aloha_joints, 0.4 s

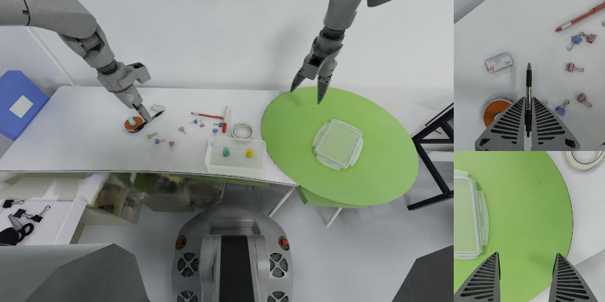R joints 54 -28 -138 -50 12 37 57, 635 -291 110, 9 -6 -99, 60 80 0, 106. L joints -54 52 128 -80 -72 53 -30, 554 347 54, 8 -9 -99, -66 -75 1, 10. Base. Head 0 57. Camera 45 25 607, 54 0 -84, 0 -100 0
[-0.937, 0.905, 2.233, -1.404, -1.253, 0.931, -0.517, 0.08, 0.935, -0.489, -2.402, -0.874, 0.206, 0.649, 1.003, 0.89, 0.000, 0.000, 0.000, 0.000, 1.003]

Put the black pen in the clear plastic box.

[-0.940, 0.906, 2.233, -1.405, -1.246, 0.931, -0.521, 0.03, 0.935, -0.489, -2.402, -0.874, 0.206, 0.649, 1.003, 0.90, 0.000, 0.000, 0.000, 0.000, 1.003]
